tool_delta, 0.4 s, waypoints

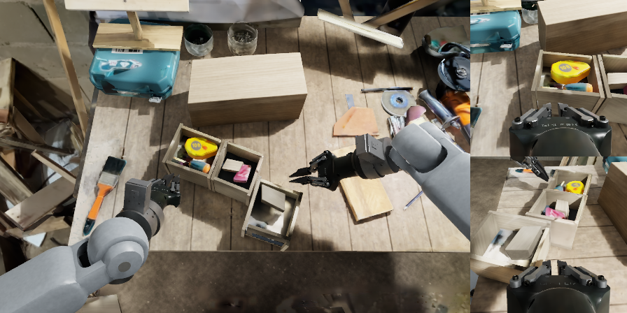R 145 780 274, -70 71 5, 8 0 100, 11. L -146 776 280, 16 71 69, 98 -1 -22, 13. Camera 858, 0 92 39, 100 0 0

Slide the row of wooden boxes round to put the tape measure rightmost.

R495493508500500500499 L500498511501500500498
